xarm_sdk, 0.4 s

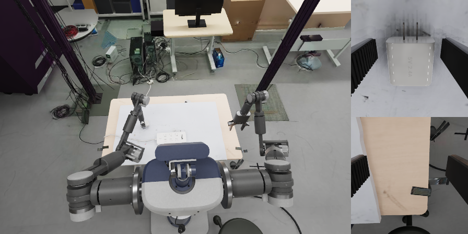R 445 -431 85, -6 0 -100, -5 -100 0, 74. L 568 238 25, 0 -1 -100, 97 24 0, 64. Camera -159 29 1236, 54 -3 -84, -6 -100 -1
right.set_servo_cartesian([445.2, -430.6, 85.4, -180.0, 3.5, -3.0])
right.set_gripper_position(843)
left.set_servo_cartesian([568.5, 238.2, 24.7, 179.9, 0.3, 104.2])
left.set_gripper_position(733)

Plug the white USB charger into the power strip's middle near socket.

right.set_servo_cartesian([446.2, -430.6, 87.4, -180.0, 3.5, -3.0])
left.set_servo_cartesian([569.5, 240.0, 18.0, 179.7, 0.1, 104.1])
left.set_gripper_position(133)
